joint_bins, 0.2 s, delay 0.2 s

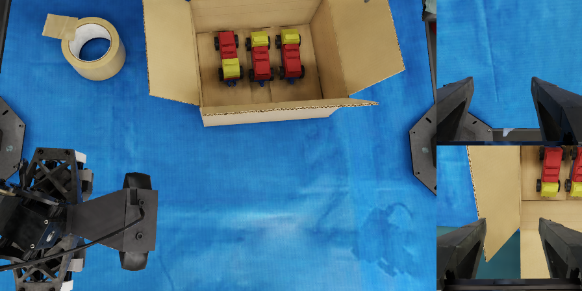R joints -30 -10 2 -2 99 -126, 159 -213 282, 2 -4 -100, -10 99 -4, 41. L joints -24 -7 14 -1 84 -24, -134 183 209, -1 1 -100, -100 1 1, 42. Camera -135 11 681, 21 -2 -98, 1 -100 2

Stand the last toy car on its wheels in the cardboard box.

126 125 130 129 129 126 191 128 128 128 128 128 128 192
